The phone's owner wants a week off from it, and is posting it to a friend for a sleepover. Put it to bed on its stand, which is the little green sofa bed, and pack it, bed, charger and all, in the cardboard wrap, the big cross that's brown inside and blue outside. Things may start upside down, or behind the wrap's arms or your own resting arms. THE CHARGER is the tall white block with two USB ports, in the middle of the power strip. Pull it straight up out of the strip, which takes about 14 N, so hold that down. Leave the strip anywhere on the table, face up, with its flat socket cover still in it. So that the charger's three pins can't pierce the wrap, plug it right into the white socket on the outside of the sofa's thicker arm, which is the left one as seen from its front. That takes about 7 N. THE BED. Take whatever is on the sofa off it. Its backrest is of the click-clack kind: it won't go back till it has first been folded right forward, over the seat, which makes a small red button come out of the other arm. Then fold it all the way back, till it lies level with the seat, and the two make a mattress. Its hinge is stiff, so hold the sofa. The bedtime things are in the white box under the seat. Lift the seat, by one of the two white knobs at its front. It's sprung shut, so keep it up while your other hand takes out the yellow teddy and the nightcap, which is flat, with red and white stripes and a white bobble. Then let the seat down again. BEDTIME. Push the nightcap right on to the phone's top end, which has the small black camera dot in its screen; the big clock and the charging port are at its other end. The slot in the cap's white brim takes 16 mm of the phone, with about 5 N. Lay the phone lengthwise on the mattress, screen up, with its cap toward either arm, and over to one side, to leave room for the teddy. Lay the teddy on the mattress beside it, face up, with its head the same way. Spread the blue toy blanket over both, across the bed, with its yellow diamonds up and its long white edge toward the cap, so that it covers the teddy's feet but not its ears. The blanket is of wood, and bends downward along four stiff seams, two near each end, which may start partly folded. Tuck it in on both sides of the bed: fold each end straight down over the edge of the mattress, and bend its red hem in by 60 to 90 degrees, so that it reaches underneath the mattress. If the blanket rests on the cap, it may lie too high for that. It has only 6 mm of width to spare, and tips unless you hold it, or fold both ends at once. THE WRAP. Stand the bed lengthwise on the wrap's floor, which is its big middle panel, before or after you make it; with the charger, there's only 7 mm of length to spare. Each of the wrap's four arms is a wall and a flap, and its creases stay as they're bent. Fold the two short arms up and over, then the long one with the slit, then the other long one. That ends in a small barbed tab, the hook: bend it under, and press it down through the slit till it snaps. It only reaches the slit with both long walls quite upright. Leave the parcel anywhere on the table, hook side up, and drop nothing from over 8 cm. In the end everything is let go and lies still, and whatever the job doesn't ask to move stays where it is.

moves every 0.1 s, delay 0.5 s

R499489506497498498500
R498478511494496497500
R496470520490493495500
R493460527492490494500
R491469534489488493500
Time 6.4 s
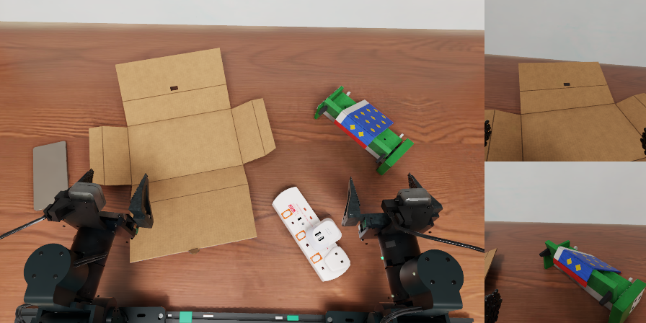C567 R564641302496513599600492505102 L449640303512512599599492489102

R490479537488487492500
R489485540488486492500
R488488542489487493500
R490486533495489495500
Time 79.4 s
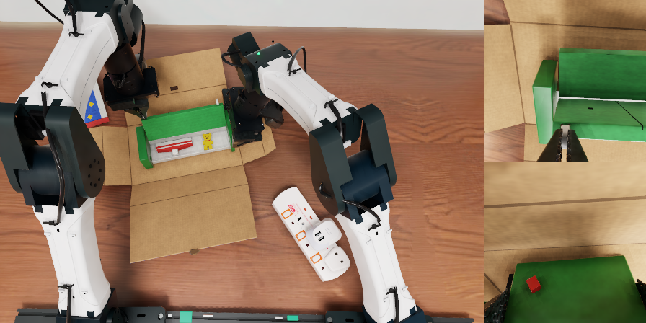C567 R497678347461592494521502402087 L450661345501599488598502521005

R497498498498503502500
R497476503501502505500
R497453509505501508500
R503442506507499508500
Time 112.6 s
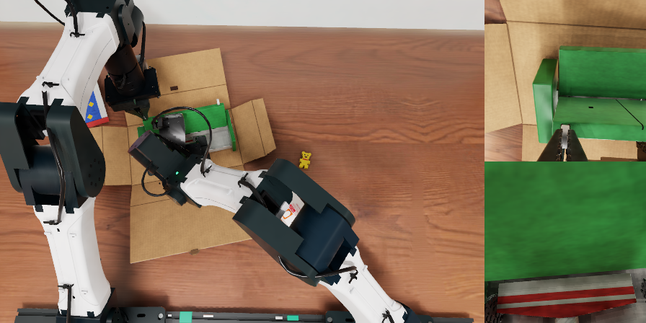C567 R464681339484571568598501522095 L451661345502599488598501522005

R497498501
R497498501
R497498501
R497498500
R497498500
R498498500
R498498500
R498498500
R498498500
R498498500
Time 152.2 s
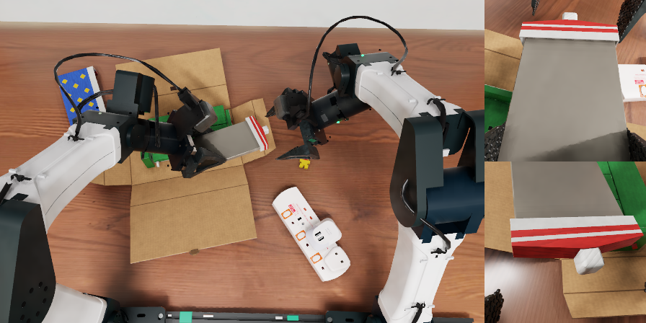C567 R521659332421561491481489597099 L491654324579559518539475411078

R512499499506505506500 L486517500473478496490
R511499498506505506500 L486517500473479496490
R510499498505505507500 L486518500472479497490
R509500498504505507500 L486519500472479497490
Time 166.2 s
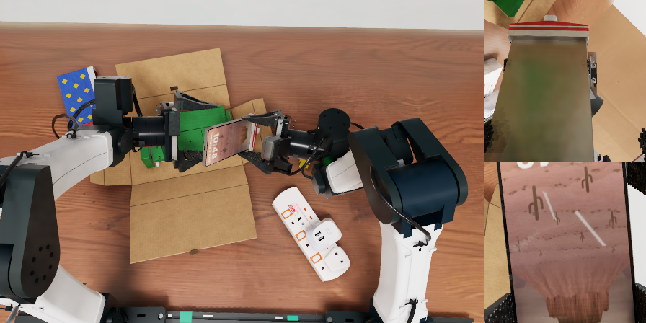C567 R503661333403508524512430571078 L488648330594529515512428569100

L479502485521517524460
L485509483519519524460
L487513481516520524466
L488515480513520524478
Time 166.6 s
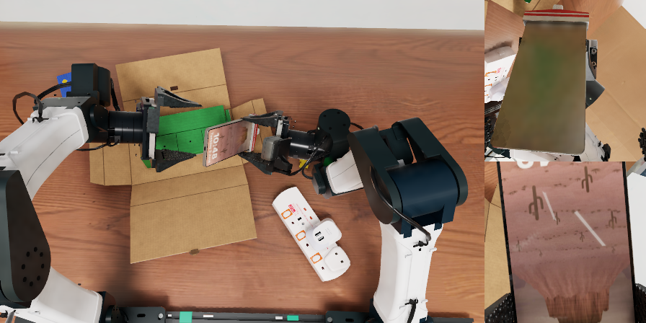C567 R503661333403508524512430571078 L479640326592537510520430568100

L490514479511520524494
R499492502499501498490 L490515479510520524500
R499485504498503496490 L492515478508520524500
R498477506498504494490 L491515478508520523500
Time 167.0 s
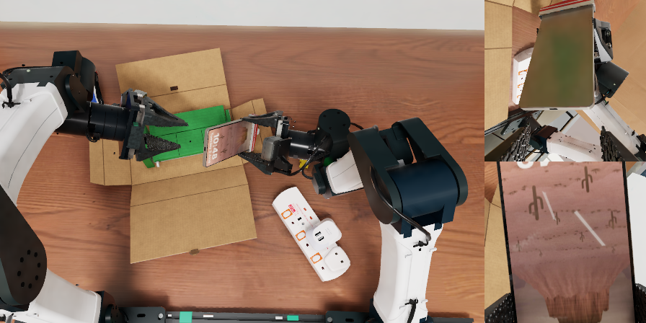C567 R503661333403508524511430571078 L475636321585552505543425549032

R497472509500506494490 L491514477508520523500
R496476512500507492490 L491517474506520522500
R495479514499507491490 L491520471504520522500
R493478517501507491490 L491521472504520522500
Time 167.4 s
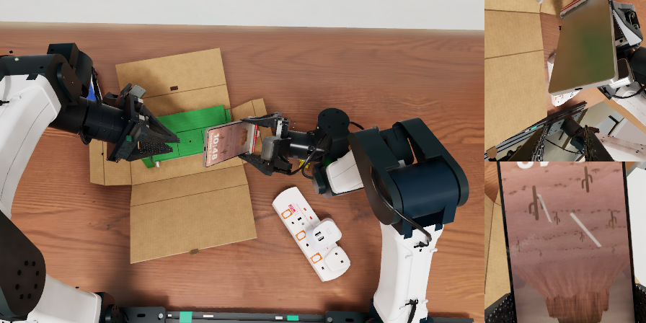C567 R503663332403513523509436577078 L472636316574567499564430530027

R491473520503506491490 L491522472504520522500
R489473520503505490490 L491523472505519521500
R488474520504504490490 L491523473505519521500
R487476520504503489490 L491522474506519521500
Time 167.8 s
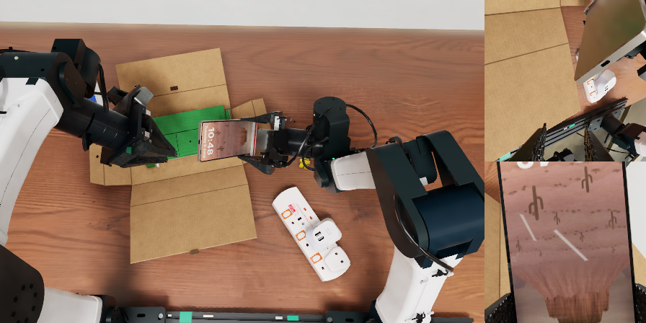C567 R502660331407527524507448585078 L472636310561580497580440508027

R486478519504503489490 L491522476506518521500
R485483519503502488490 L490523476506518521500
R484488519502501488490 L490523476507518521500
R483489520502500488490 L490523476507518521500
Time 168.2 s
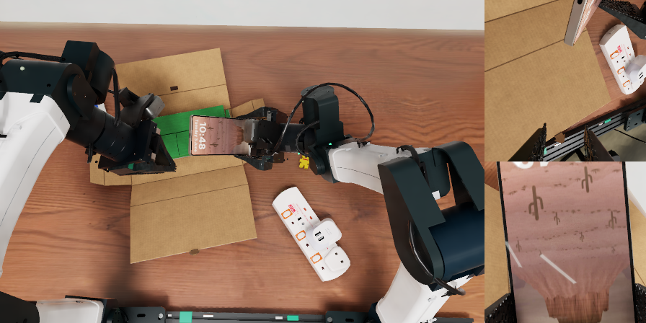C567 R500659333412541524504457590078 L472636303547588498587454485027

R483493519502500487490 L490522477508517521500
R483500518500499487490 L490523478508517521500
R483503517500499486490 L489523479508516521500
R482505517500498487490 L489524480509516521500
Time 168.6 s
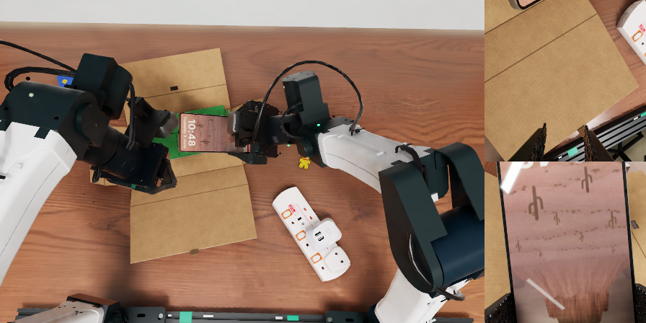C567 R496659334420556521500464593078 L472637297534594504588470463027

R482505517500498487490 L489523481510516520500
R482507516499497487490 L489523481510515520500
R482508516499497487490 L490523482511515520500
R482509516499497488490 L491524483512514520500
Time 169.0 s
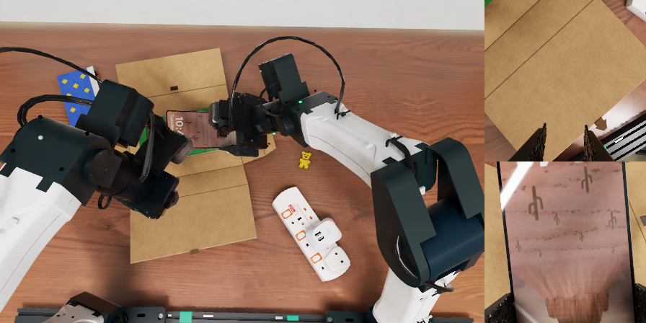C567 R491659336430569516494471596078 L474639291524596513581487443027

R482510515499497488490 L491525485513512520500
R484510514499497489490 L491525486514511519500
R485510514499497491490 L491525487515510518500
R487507513500498493490 L491525489516510518500
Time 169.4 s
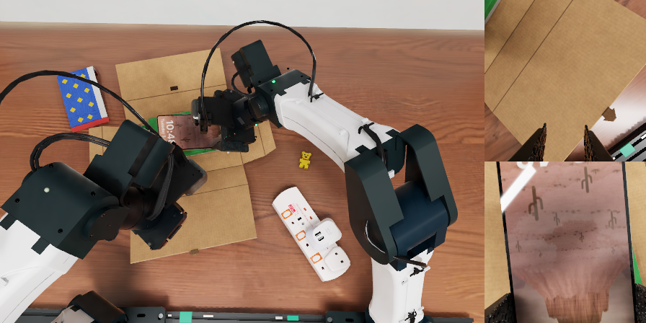C567 R486663337442581509487480597078 L475641284519595524569505428027

R488505513501498495490 L492525490517509517500
R492502510502498498490 L493525491519509517500
R494500509503498500490 L493524493520508515500
R496500506 L490519500516503513500
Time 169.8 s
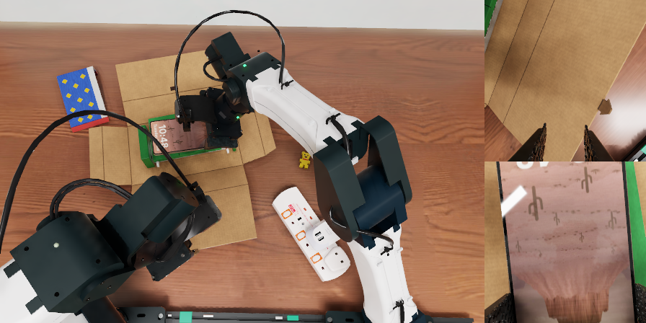C567 R481667339454589502483489598078 L478644277517592536552523417027

R496499506 L489518503515500512500
R496499506 L491518503514501512500
R496499506 L492519501513502513500
R496499506 L491518503512501512500
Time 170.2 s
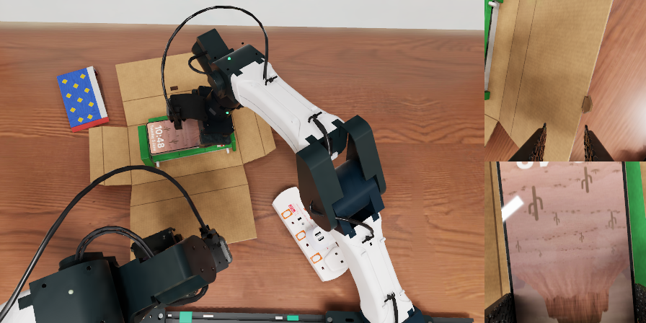C567 R479668340458591501482491598078 L480649270519586547533539414027

R496499506 L491516504511500511500
R496499506 L490516504511500511500
R497500504 L491515503511501510500
R498501502 L491515503512501510500
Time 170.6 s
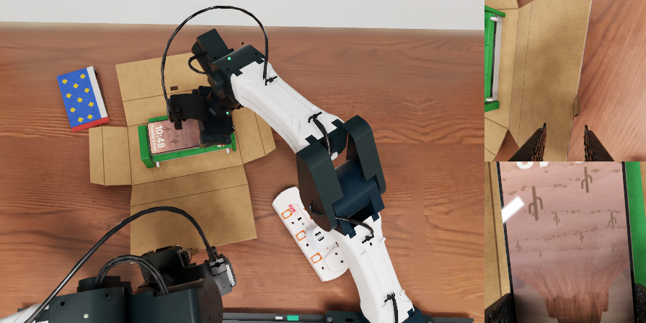C567 R479668340459591501482491598078 L481652268519582553525548416027

L491514504511500509500
L490512506510499508500
L489510508509498507500
L489509508508498507500
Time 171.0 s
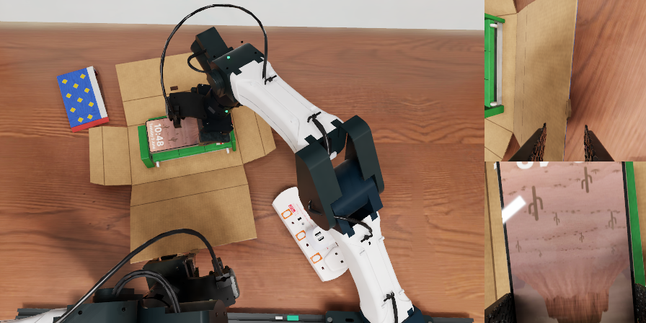C567 R479668342458591502481489598078 L482654267519580556520553418027

L489509508508498508500
L489509508507498508500
L489509508507498508500
L489509507507498508500
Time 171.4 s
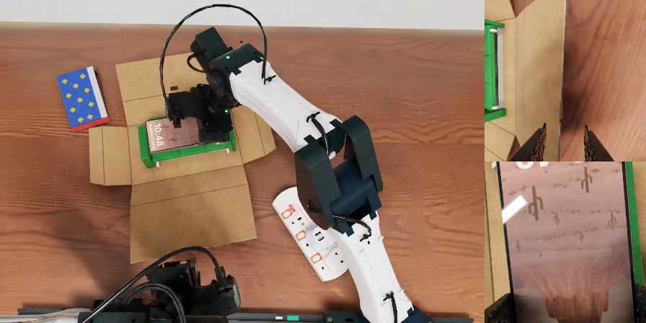C567 R478668342458591502481489597078 L483655266519579559517556419027

L489509507507498508500
L489509507507498508500
L489509507507498507500
L489509507507498508500
L490508507507499507500
L492506506506499506500
L492506506506499505500
L492505506505499505500
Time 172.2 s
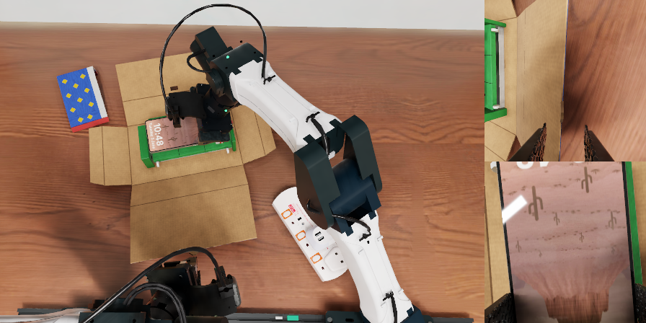C567 R478668342458591502480489597078 L482655266518578559518557420027

L492505506505499505500
L492505505505499505500
L492505505505499505500
L492505506505499505500
